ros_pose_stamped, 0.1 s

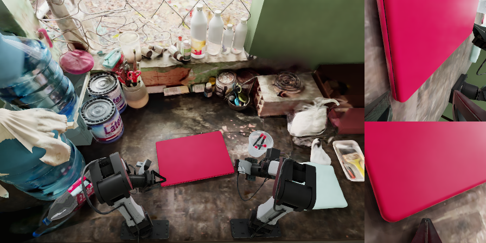R 270 -201 14, 41 63 -66, 91 -21 37, 0. L 194 173 41, 11 -84 -53, 11 -52 85, 59. Camera -115 49 984, 57 2 -82, -1 -100 -3
right_pose: {position: {x: 0.2702, y: -0.2006, z: 0.0141}, orientation: {x: -0.666, y: -0.623, z: -0.399, w: 0.098}}
right_gripper: {position: 0.0000}
left_pose: {position: {x: 0.1942, y: 0.1735, z: 0.0406}, orientation: {x: 0.871, y: 0.075, z: 0.021, w: 0.486}}
left_gripper: {position: 0.0588}

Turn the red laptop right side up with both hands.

right_pose: {position: {x: 0.2591, y: -0.1964, z: 0.0060}, orientation: {x: -0.673, y: -0.621, z: -0.387, w: 0.108}}
left_pose: {position: {x: 0.2004, y: 0.1748, z: 0.0484}, orientation: {x: 0.869, y: 0.075, z: 0.040, w: 0.487}}
left_gripper: {position: 0.0595}
